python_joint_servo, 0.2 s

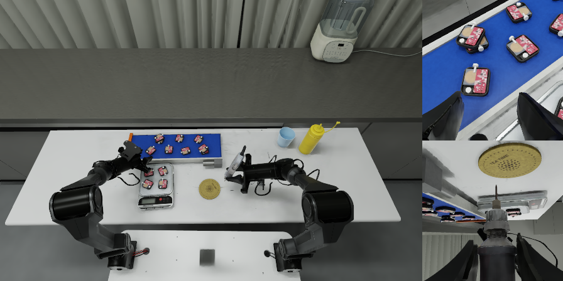R joints 5 90 -39 78 58 50, 263 -90 129, 16 84 -52, -98 18 0, 33. L joints 12 91 -37 87 -32 -48, 365 269 97, 67 -35 -65, -56 -81 -15, 48. Camera -133 -25 933, 57 1 -82, 1 -100 0
right.servo_j([0.083, 1.578, -0.677, 1.361, 1.004, 0.879])
right.gripper.move(0.033)
left.servo_j([0.205, 1.586, -0.643, 1.519, -0.550, -0.836])
left.gripper.move(0.048)

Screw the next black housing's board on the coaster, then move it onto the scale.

right.gripper.move(0.008)
left.servo_j([0.216, 1.626, -0.746, 1.542, -0.625, -0.877])
